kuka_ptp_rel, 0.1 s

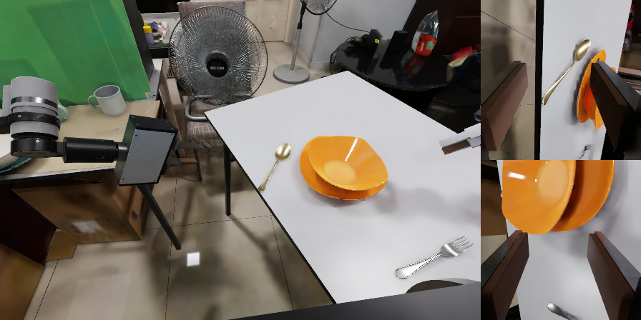R joints 57 16 -56 -96 146 69 5, 445 -520 165, 18 70 -69, 8 -71 -70, 34. L joints -7 65 2 -111 118 -38 49, 534 54 117, 39 -75 -53, 25 -47 85, 36. Torso joints 406. Base. Head -7 48. Camera 134 -8 522, 67 -9 -74, -12 -99 0

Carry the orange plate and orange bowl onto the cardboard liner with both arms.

R: PTP_REL {A1 -4.47, A2 -0.06, A3 0.27, A4 1.25, A5 3.92, A6 -1.09, A7 -2.07}
R: GRIP(25.9)
L: PTP_REL {A1 1.69, A2 4.81, A3 -1.84, A4 1.54, A5 2.84, A6 -3.39, A7 -2.28}
L: GRIP(29.0)
